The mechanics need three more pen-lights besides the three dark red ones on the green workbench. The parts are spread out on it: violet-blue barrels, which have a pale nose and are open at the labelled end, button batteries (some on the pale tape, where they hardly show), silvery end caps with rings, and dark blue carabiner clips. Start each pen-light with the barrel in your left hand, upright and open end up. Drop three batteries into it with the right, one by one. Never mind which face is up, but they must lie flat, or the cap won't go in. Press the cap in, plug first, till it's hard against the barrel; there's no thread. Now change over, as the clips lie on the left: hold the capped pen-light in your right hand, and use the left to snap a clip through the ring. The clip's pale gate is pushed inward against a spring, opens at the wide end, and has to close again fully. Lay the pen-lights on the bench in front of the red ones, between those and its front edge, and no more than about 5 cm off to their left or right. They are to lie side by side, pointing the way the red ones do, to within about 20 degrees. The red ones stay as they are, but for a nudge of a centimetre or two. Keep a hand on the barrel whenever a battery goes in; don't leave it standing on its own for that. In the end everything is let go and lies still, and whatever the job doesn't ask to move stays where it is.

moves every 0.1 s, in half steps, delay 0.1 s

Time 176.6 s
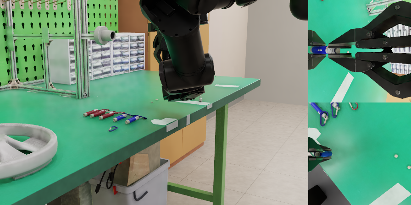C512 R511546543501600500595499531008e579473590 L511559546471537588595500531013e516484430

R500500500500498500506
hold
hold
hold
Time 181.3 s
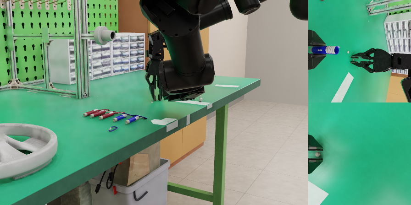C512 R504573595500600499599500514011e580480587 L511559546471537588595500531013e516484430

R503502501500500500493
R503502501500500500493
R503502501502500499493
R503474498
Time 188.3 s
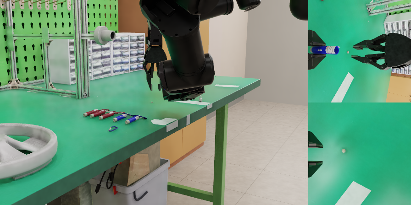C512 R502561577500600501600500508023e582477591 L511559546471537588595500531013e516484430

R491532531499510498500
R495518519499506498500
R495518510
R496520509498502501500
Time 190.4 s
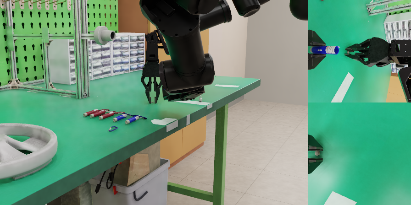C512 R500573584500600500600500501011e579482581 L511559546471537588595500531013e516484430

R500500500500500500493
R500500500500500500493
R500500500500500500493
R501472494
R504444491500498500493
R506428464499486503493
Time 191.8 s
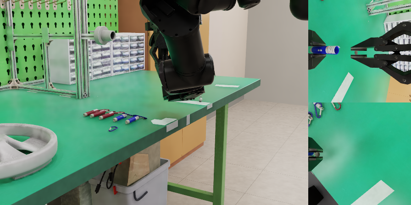C512 R508546554501600500596499529007e583475594 L511559546471537588595500531013e516484430

R508492467
R508498474e488484496
R508502474e487482494
R502498477
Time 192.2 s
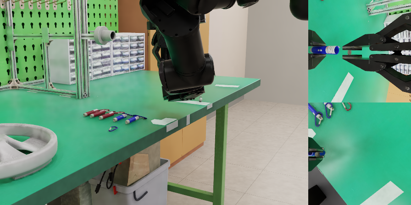C512 R510545549501600499595500530007e581473593 L511559546471537588595500531013e516484430

R502500480
R503500482
R503500486
R503506489
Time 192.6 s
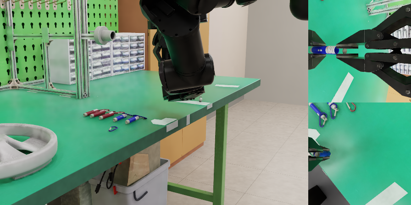C512 R511545545500600500595500531007e580473592 L511559546471537588595500531013e516484430

R504512491
R503512489
R500508493
R500504496
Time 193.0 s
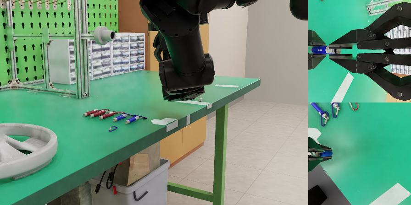C512 R511546543500600500595500531007e580473591 L511559546471537588595500531013e516484430

hold
Re494492499
Re494490499
hold
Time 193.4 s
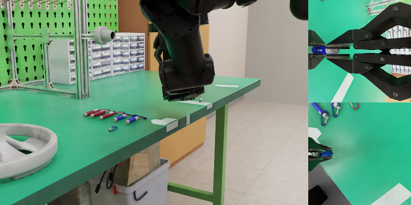C512 R512547543500600500595500531007e579473591 L511559546471537588595500531013e516484430

hold
hold
hold
hold
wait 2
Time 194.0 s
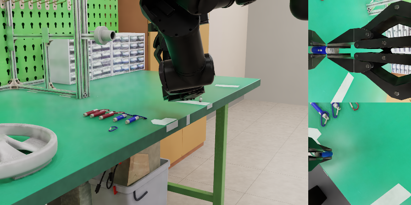C512 R511547543500600500595500531007e579472591 L511559546471537588595500531013e516484430

R499498503
R498498504
R498498504
hold
hold
hold
hold
R499500503
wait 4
R499500503500500500518
R499500503500500500518
R500500500500500500515
R500500500500500500505
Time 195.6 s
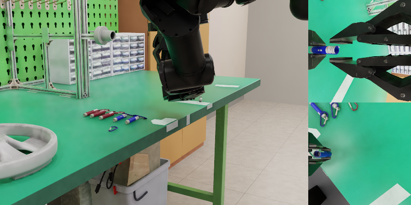C512 R511546544500600500595500531022e579472591 L511559546471537588595500531013e516484430

hold
hold
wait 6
R512492516500512500500
R525486534500524500500
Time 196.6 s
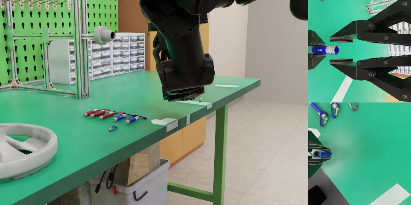C512 R511546544500600500595500530025e580472592 L511559546471537588595500531013e516484430

R538492547499532498500
R544502553499538498500
R548514555500536500500
R547522553500532500500
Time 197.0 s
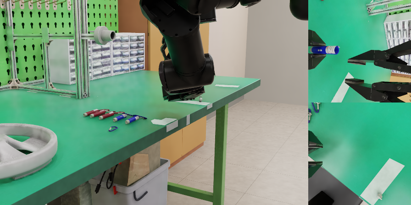C512 R518545554500600500600500506025e586473598 L511559546471537588595500531013e516484430

R537520541499524498500
R536522539499524498500
R538526547500528500500
R540528546500524500500
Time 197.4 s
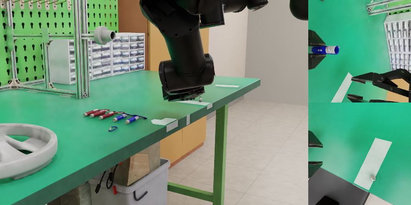C512 R526549564500600500599500486025e593476604 L511559546471537588595500531013e516484430

R540526546499524498500
R542528549499528498500
R539526544500526500500
R541528543499526498500
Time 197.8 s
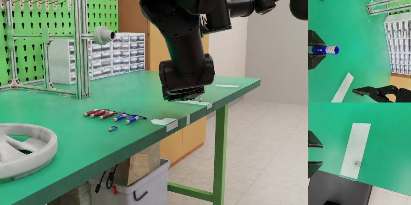C512 R533554574500600500594500467025e601480608 L511559546471537588595500531013e516484430

R541526543499526498500
R538526542500524500500
R523516521500514500500
R518516515499510498500
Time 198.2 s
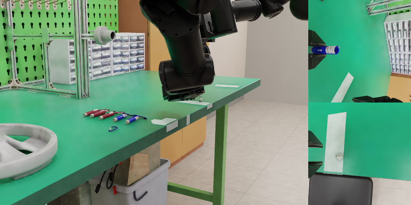C512 R540558582500600500588500452025e609483610 L511559546471537588595500531013e516484430

R517516516499510498500
R521518520499512498500
R517516516500510500500
R512514512500508500500
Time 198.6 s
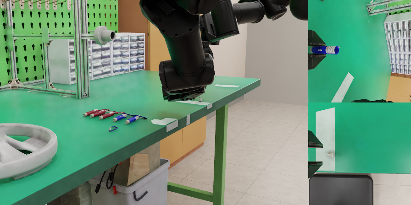C512 R543561586500600500584500446025e612485610 L511559546471537588595500531013e516484430

R508514505
R505516504
R506518501
R504516500e507518489
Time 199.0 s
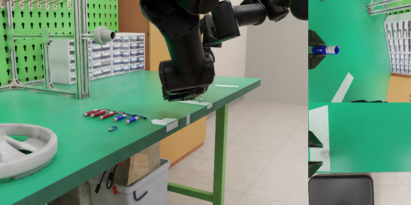C512 R544563587500600500583500444025e614486610 L511559546471537588595500531013e516484430

R503512498e505518490
R503510493
R501504494
hold
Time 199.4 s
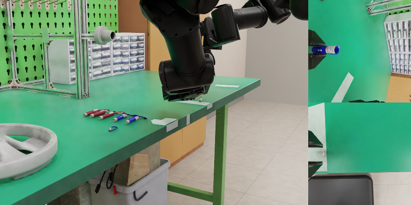C512 R544565588500600500582500443025e615489609 L511559546471537588595500531013e516484430

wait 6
R497516499
R494532499
R497532499
R502522499
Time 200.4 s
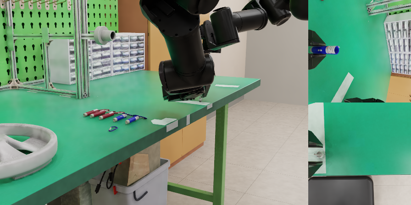C512 R544569587500600500583500444025e614490607 L511559546471537588595500531013e516484430

R500510500
R500504500
R498502501500502500475
R498502501500502500475
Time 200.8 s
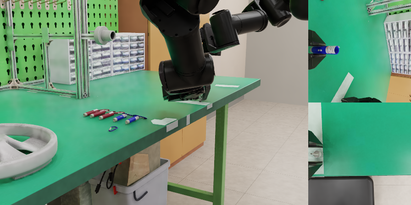C512 R544571587500600500583500444020e614491606 L511559546471537588595500531013e516484430

R501500502500500500486
R501500502500500500489
R501500502500500500489
R501500502502500499489
R502472499
R501444497
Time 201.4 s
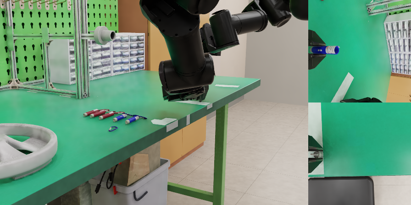C512 R544570587501600500582499443012e614490607 L511559546471537588595500531013e516484430

R476430477499484503490
R459432457499472503490
R451444448499468503490
R451456448502468503490
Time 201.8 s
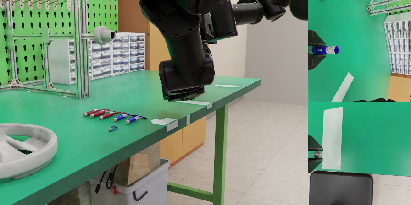C512 R540558581501600499589498454012e609485609 L511559546471537588595500531013e516484430

R464470461501476502490
R465472458501476502490
R460470454500472500490
R465472458498476501490e458468493
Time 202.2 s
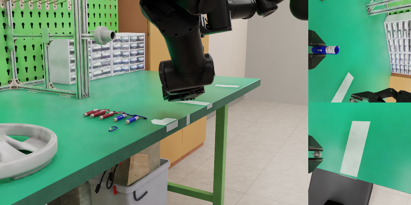C512 R532552571500600499596499472012e601481607 L511559546471537588595500531013e516484430

R464470461499478503490e460466492
R458466458502472503490
R464470461501476502490
R466472460500476500490
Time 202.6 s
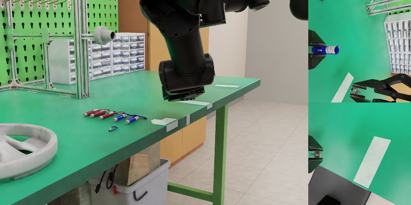C512 R525546562500600498599500489012e593476604 L511559546471537588595500531013e516484430

R462472453500472500490
R466474460501476502490
R471484464501478502490
R472492466500476500490
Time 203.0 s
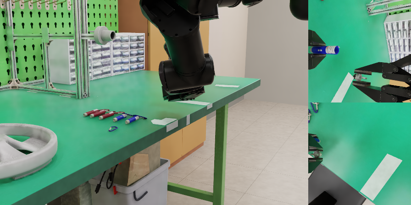C512 R519542554500600498600501507012e587472600 L511559546471537588595500531013e516484430

R475492466500478500490
R484494482501488502490
R488498484500488500490
R487502482500486500490
